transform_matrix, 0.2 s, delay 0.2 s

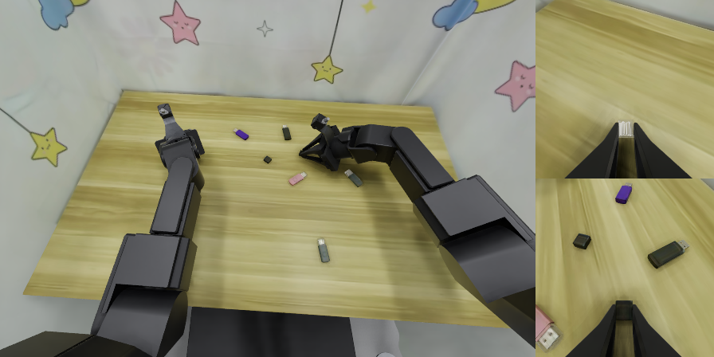R 590 -99 13, 30 71 -64, 92 -39 0, 15. L 635 247 13, 71 30 -64, 38 -92 -1, 14. Base. Camera 217 23 547, 48 -3 -88, -3 -100 1
right matrix: 0.245 0.923 0.297 0.590 0.586 -0.385 0.712 -0.099 0.772 -0.001 -0.636 0.013; gripper: 0.015
left matrix: 0.589 0.382 0.712 0.635 0.239 -0.924 0.298 0.247 0.772 -0.006 -0.636 0.013; gripper: 0.014
base: 0.000 0.000 0.000

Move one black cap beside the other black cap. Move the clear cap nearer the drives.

right matrix: 0.285 0.910 0.302 0.592 0.603 -0.415 0.681 -0.102 0.745 -0.011 -0.667 0.027; gripper: 0.000
left matrix: 0.626 0.360 0.692 0.631 0.236 -0.933 0.272 0.243 0.743 -0.007 -0.669 0.025; gripper: 0.000
base: 0.000 0.000 0.001
